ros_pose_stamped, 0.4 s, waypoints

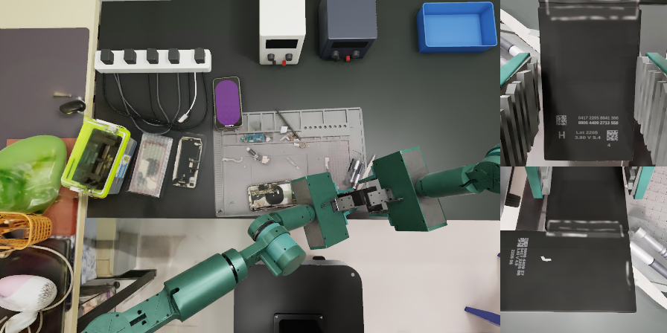R 445 -119 109, -7 22 -97, 96 27 -1, 72. L 437 -79 76, 18 -72 -67, -97 -26 1, 37. Camera 421 140 814, 13 3 -99, 1 -100 -3
right_pose: {position: {x: 0.4447, y: -0.1191, z: 0.1090}, orientation: {x: -0.601, y: -0.790, z: -0.068, w: 0.096}}
right_gripper: {position: 0.0716}
left_pose: {position: {x: 0.4372, y: -0.0791, z: 0.0763}, orientation: {x: 0.724, y: -0.555, z: 0.321, w: 0.254}}
left_gripper: {position: 0.0370}

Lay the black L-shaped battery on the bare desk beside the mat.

right_pose: {position: {x: 0.4443, y: -0.1194, z: 0.1090}, orientation: {x: -0.602, y: -0.790, z: -0.067, w: 0.096}}
right_gripper: {position: 0.0440}
left_pose: {position: {x: 0.4367, y: -0.0798, z: 0.0783}, orientation: {x: 0.725, y: -0.555, z: 0.322, w: 0.251}}
left_gripper: {position: 0.0257}
